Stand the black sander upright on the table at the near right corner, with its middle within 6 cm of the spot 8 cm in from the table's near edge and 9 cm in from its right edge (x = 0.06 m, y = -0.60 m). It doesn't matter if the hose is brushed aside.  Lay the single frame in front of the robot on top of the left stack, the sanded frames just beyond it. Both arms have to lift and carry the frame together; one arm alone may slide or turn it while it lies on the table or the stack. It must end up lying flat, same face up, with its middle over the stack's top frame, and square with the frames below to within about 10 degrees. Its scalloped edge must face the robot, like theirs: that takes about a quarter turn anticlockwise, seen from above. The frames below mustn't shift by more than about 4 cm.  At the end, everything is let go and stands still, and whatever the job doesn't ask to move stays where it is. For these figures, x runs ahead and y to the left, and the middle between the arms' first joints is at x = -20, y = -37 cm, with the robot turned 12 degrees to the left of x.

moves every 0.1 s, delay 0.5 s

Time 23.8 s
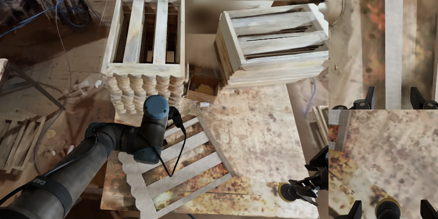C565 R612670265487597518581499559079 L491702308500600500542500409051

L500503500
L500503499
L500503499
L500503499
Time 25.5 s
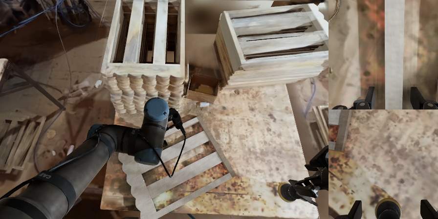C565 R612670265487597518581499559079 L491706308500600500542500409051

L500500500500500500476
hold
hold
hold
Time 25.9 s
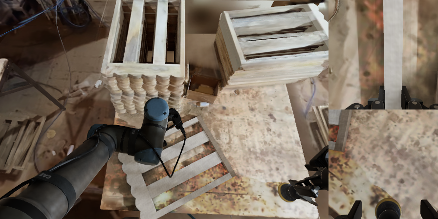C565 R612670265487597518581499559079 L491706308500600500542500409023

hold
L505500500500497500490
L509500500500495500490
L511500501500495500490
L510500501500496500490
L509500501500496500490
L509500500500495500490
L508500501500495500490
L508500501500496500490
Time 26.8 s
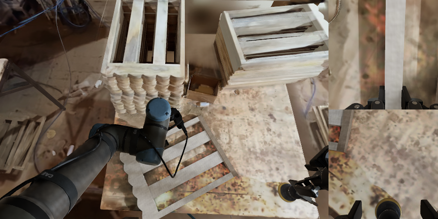C565 R612670265487597518581499559079 L493706308500600500546500411023

L507500501500497500490
L506500500500497500490
L506500500
L505500500499497499490
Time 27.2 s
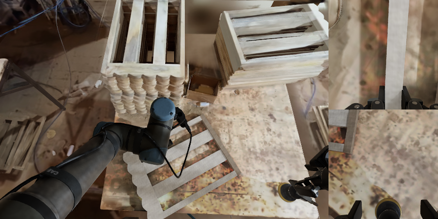C565 R612670265487597518581499559079 L496706308500600500550500414024

L505500501
L504500501
L503500501500499500490
L503500500
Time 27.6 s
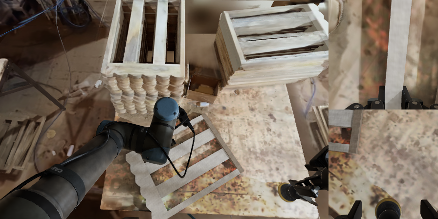C565 R612670265487597518581499559079 L498706309500600500553500415024

L503500500500498500490
L503500500
L503500500500498500490
L504500500
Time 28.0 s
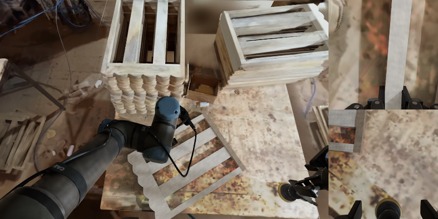C565 R612670265487597518581499559079 L500706309500600499555499417024

L504500500500498500490
L503500501
L503500501500498500490
L503500501
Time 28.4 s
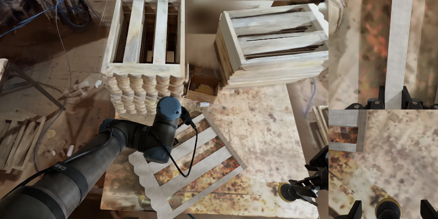C565 R612670265487597518581499559079 L500706309500600500557500418024

L504500500500498500490
L503500500
hold
hold
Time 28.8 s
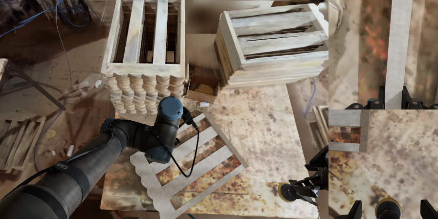C565 R612670265487597518581499559079 L501706309500600500558500419024

hold
hold
R499500500
R497500500499502500500
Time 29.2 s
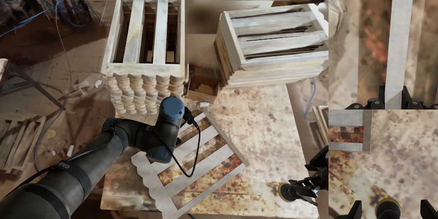C565 R612670265487597518581499559079 L502706309500600500559500420024

R494499501499504499500
R491498502499507498500
R488498502499509497500
R486499502498512496500
R483499502498514495500
R480499503499515494500
R477500503499517494500
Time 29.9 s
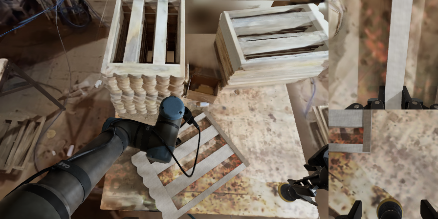C565 R610670266489598518584499555079 L502706309500600500559500420024

R475501502500518494500
R473502501501520493500
R471502501502520493500
R469504500503521492500
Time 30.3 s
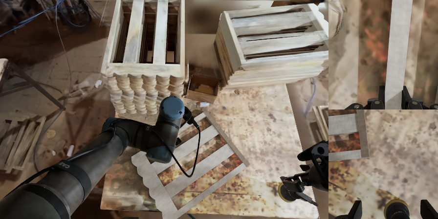C565 R604669267498599517591495540079 L502706309500600500559500420024

R467505499505522492500
R465507498506522492500
R464508497508522492500
R464511496509522492500
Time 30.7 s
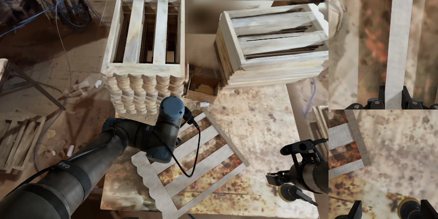C565 R595670267511598516598487517079 L502706309500600500559500420024

R464512494510522492500
R464514494511521493500
R464514492513520494500
R464516491514519494500
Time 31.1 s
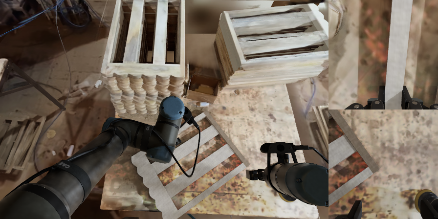C565 R583672267525595518597477488079 L502706309500600500559500420024

R466517489514518495500
R467518489515517495500
R469518488515516496500
R470519488515515497500
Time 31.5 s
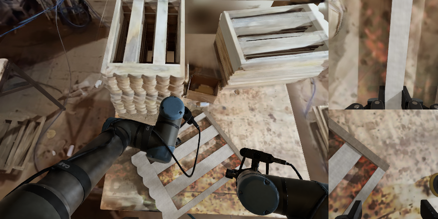C565 R571676265538590521588472463079 L502706309500600500559500420024

R473519488515513497500
R475518488515511498500
R477517488514510498500
R480516489512509499500
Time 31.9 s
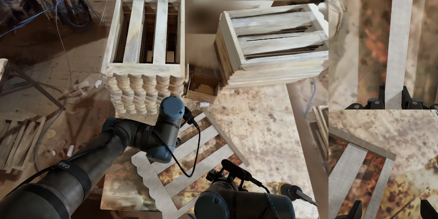C565 R558683261551582528573477436079 L502706309500600500559500420024

R483515490511508499500
R486513492510506500500
R489510493508504500500
R492507495506503500500
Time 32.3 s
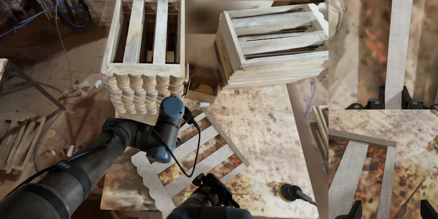C565 R549690257557574534562488422079 L502706309500600500559500420024

R495504496503502500500
R497502498
hold
hold
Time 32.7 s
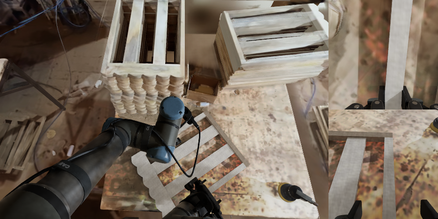C565 R543695254561569538555498416079 L502706309500600500559500420024

hold
hold
R500503499500500500472
R499506499500500500472
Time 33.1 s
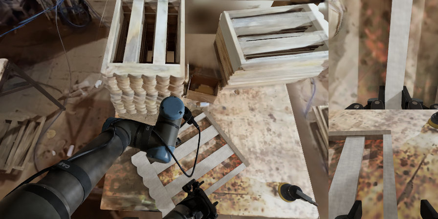C565 R542696253562568539553500415079 L502706309500600500559500420024

R499508499500500500472
R499508499500499500488
R499506499
R499506499
R500505500
R500505500
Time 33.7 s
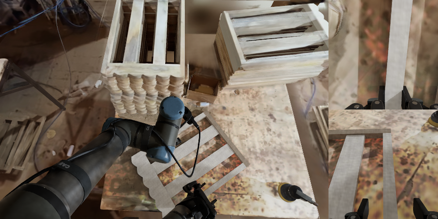C565 R542698253562568539553500415051 L502706309500600500559500420024

R500504500
R500504500
R500504500
R500503500
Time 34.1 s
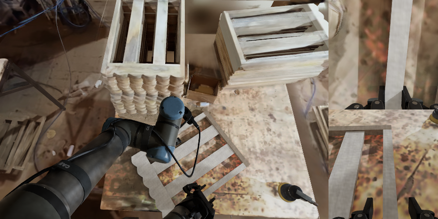C565 R541700252561568539554500416051 L502706309500600500559500420024

R500503500
R500503500
R500504500
R501504500
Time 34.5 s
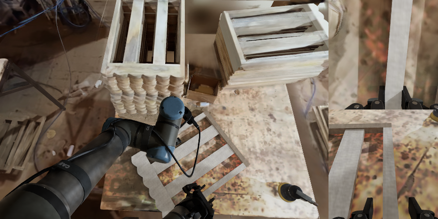C565 R541701252561568539554500416051 L502706309500600500559500420024

R501503500
R501503500
R500503500
R500504500
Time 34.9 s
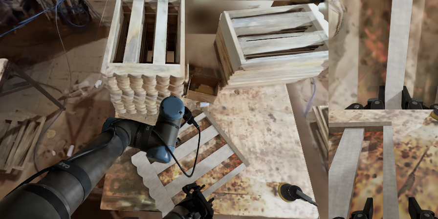C565 R541702252561568539554500416051 L502706309500600500559500420024

R500503500
R500502500
hold
hold
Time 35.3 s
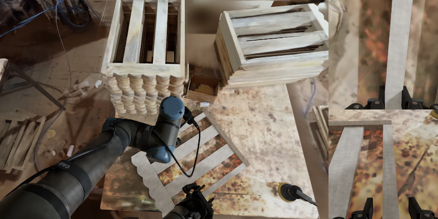C565 R541703252561568539554500416051 L502706309500600500559500420024

hold
hold
R500500500500500500460
R500500500500500500460
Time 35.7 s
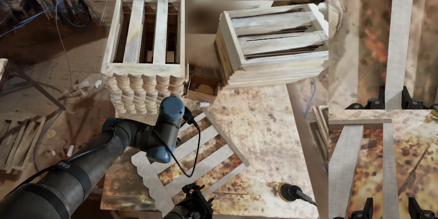C565 R541704252561568539554500416051 L502706309500600500559500420024

R500500500500500500460
R500500500500500500465
R500500500500500500477
R500500500500500500477
R500500500500500500477
hold
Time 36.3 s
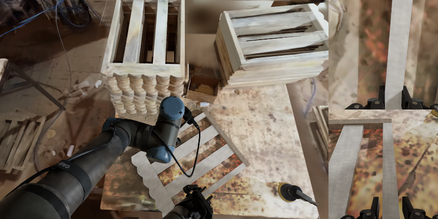C565 R541704252561568539554500416022 L502706309500600500559500420024

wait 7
R500493500 L500492500
R500486500 L500485500500502500490
R500469500 L500468501500505500490
R499457500 L500458501500508500490
R499466500 L501467501501506500490
R499485500 L500485501
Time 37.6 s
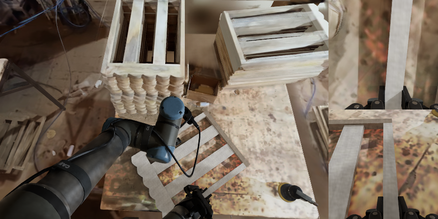C565 R541704252561568539554500416022 L502706309500600500559500420024

hold
hold
hold
hold
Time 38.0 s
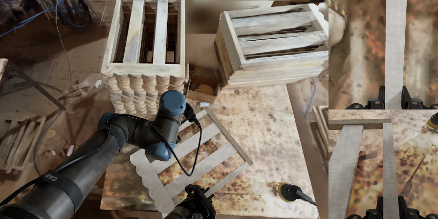C565 R541693252562568539554500416023 L502695309500600499554499416023

hold
R499489501 L500490502
R499479502 L500480502
R499464503 L499464504
R499456504 L499456504
R499444506 L498444506
R498437506 L498438506
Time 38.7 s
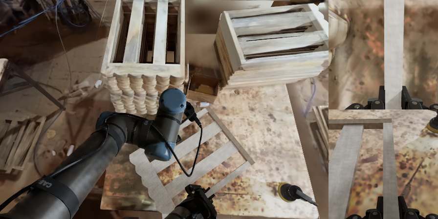C565 R541691252561568539554500416022 L502693309500600500553500415023

R498433507 L498433507
R498433506 L498433506
R499434506 L498434506
R498434506 L498434506
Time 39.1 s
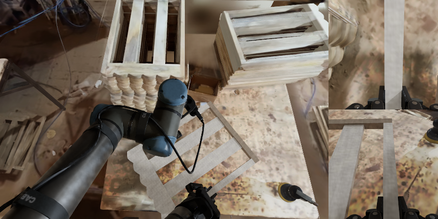C565 R541676253561568539554500416022 L502678310500600500553500415023

R498435511 L496435510500499500490
R498436516500498500490 L493436513500497500490
R497447533500494500490 L484447524500493500490
R495459546500491499490 L477458532500490500490
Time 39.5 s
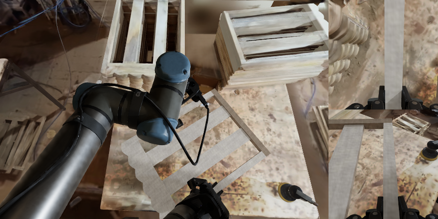C565 R540652255561568539554500416022 L501654312500600500553500415023

R496478542500492499490 L479478529500492500490
R497491527500494499490 L487490518500495500490
R499500516500496500490 L492500511499497500490
R499499517500496500490 L492499511500496500490
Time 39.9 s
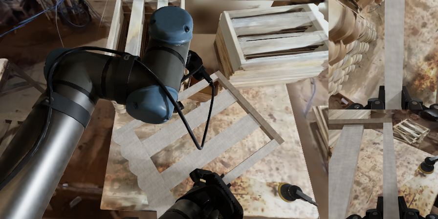C565 R539629261560568541556500417022 L499631316500600500556500417023

R499499518500497500490 L492499511500496500490
R499499518500497500490 L492499511500496500490
R499499518500497500490 L492499512500496500490
R499499517500496500490 L492500511500496500490
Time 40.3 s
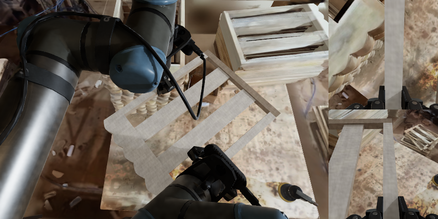C565 R537623273557568546563500423023 L492625325500600500562500422023

R500499512 L495500507
R499499512 L496500508500498500490
R499499513500498500490 L495500509500497500490
R498500518500497500490 L493500511499496500490
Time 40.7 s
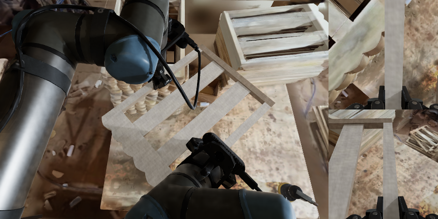C565 R537623279555568549567500425022 L489625329500600500566500425023

R498501518500496500490 L492501510499496500490
R498500518500496500490 L493500511500497500490
R499500518500496500490 L493500511500497499490
R499500518500496500490 L493500511500496499490
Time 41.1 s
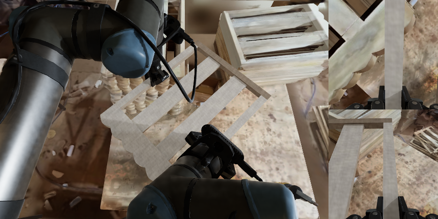C565 R536622284553568550569500427022 L488624332500600500569500427023

R499500517500497500490 L493500510500496499490
R499500511 L495501507
R499499512501498500490 L496500507500498500490
R499500514501497500490 L495501508500497500490
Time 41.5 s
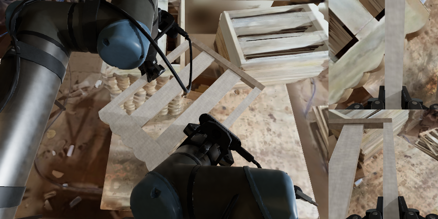C565 R535623290550568553572500431022 L484625336500600500572500430023

R498500518500496500490 L493500511500496500490
R498500518500497500490 L493500510500496500490
R498500518500497500490 L493500511499497500490
R498501518500497500490 L493501510499497500490
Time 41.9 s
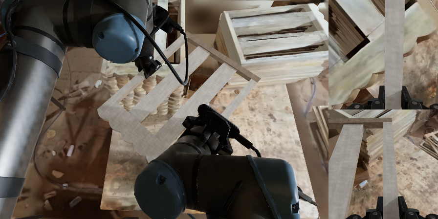C565 R535623294549568554574500433022 L482625338500600500574500433023

R498500518500496500490 L493501510499497500490
R498500517500497500490 L493500510500496500490
R499501512 L496500507
R499501512500498500490 L496500507500497500490
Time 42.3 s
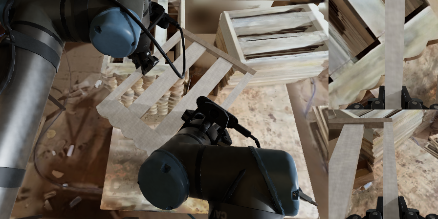C565 R534623300546568557577500437022 L480624342500600500577500436023

R499501514500497499490 L495501508500497500490
R498501518500496499490 L494501510500496500490
R498500517500497500490 L494501510500497500490
R497501517500497500490 L494500510500497500490
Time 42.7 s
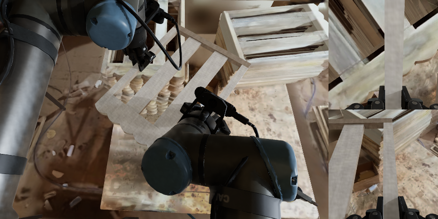C565 R533622306544568558580500440022 L477624346500600500580500439023

R497501517500497500490 L494500510500497500490
R498501518500496499490 L494500510500496500490
R498501518500496500490 L494500510500496500490
R499501512 L496501506
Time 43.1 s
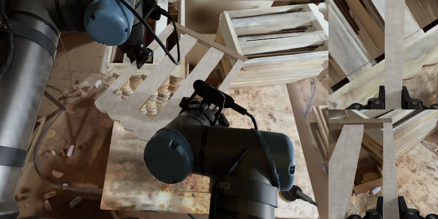C565 R533622311542568560582500443022 L475625348500600500582500443023

R498501512501498500490 L496501506499498500490
R498501513501498500490 L496501507500497500490
R497501518500497500490 L494501510500496500490
R498501518500497500490 L494501509500496500490
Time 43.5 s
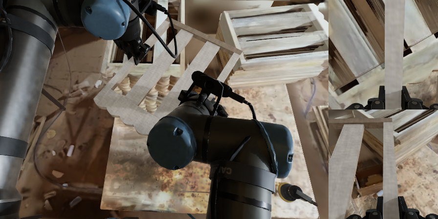C565 R532622317539568562585500447022 L473624352500600500584500446023

R497500518500497500490 L494500510499497499490
R498500518500497500490 L494500509499497499490
R498501518500497500490 L495501510500497500490
R498501518500496500490 L495501509500496500490
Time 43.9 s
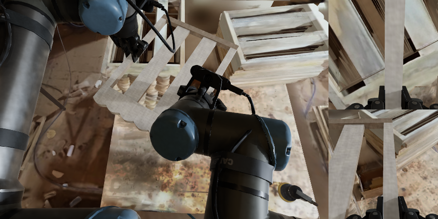C565 R531623321537568563586500449022 L471625355500600500586501449023

R498501512 L496500507
R498501512 L497501506
R498501513500498499490 L496501507500498500490
R497501517500497499490 L495501509500497500490
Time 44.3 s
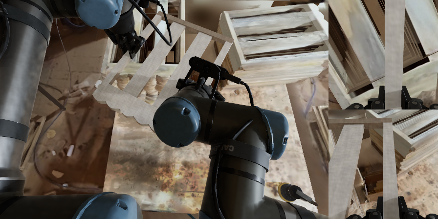C565 R530623327534569564588500453022 L468625358500600500588500452023

R497500518500496500490 L495500509500496500490
R497501517500497500490 L495500510500496500490
R497501517500497500490 L495500510500496500490
R497501517500497500490 L495501509500497500490
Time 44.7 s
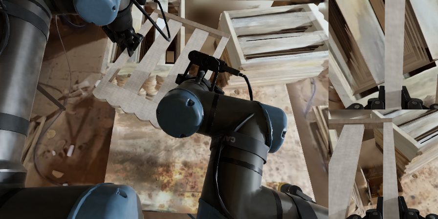C565 R529623332533568565589500455022 L467625361500600500589500455023

R497501518500497500490 L495501509500497500490
R498501512 L497501506
R498500512501498500490 L497500506499497500490
R497500513501497500490 L496500507
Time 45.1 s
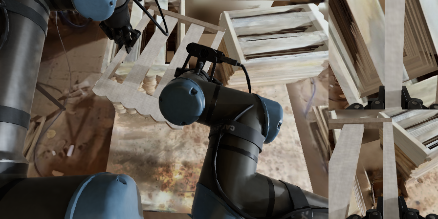C565 R528623338530568567591500459022 L465624364500600500591500459023

R497501518500496500490 L495501509500497499490
R497502517500497500490 L495502509500497499490
R497501517500497500490 L496501509500496499490
R497501517500497500490 L496500509499496500490
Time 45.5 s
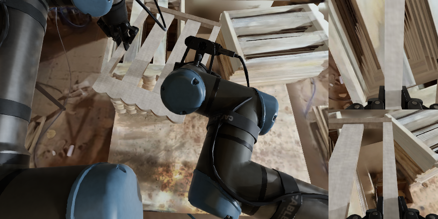C565 R528623342528568567593500462022 L463624366500600500593501462023

R497500518500497500490 L496500509500496500490
R497501517500497500490 L495501509500497500490
R497501512 L497501506
R497501511500498500490 L497501506500498500490
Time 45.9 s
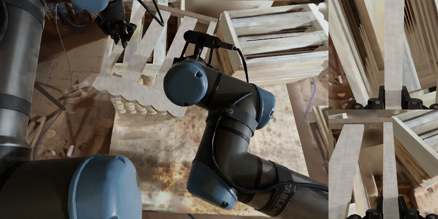C565 R526623348525568569594500466022 L461625370500600500594500466023

R497500513500498500490 L497501507500497500490
R497501517500497500490 L496501509499496500490
R497501517500496500490 L496501509499497500490
R496501517500496500490 L496501509499497500490
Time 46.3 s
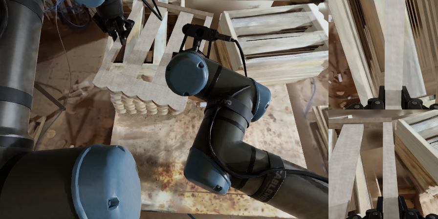C565 R525623353522568570595500469022 L459624372500600500595500469023

R496501517500497500490 L496501509500497500490
R496500517500497500490 L496501509500496499490
R496501517 L496501508500497499490
R497501511500498500490 L498501506
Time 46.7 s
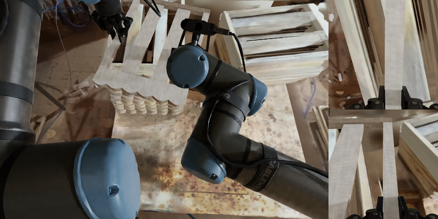C565 R524623359520568571596500473022 L457624375500600500596500473023

R497501511500498500490 L498501506500498500490
R498501513500497500490 L498501506500497500490
R496500517500497500490 L497500509500496500490
R496501517500497501490 L496501509500497500490
